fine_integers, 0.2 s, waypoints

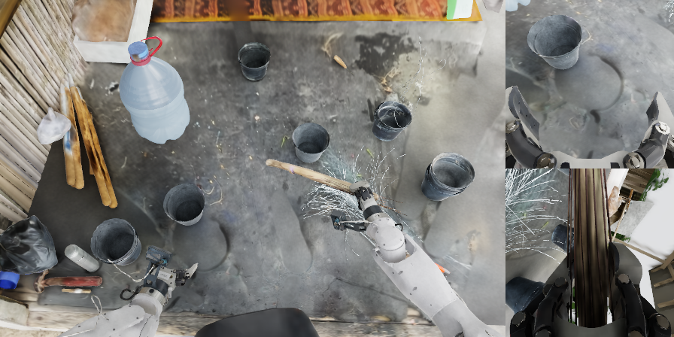R 590 -323 257, 90 17 -39, 33 31 89, 29. L 368 242 227, 86 -28 -42, -31 -95 0, 125. Camera 79 -3 1352, 47 2 -88, 2 -100 -1
59021,-32299,25714,11327,17794,9585,2872,36819,24240,22693,24821,-3981,15866,12542

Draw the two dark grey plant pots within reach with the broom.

59324,-34869,27224,11624,17489,9458,0,36827,24242,22690,24830,-3980,15869,12620
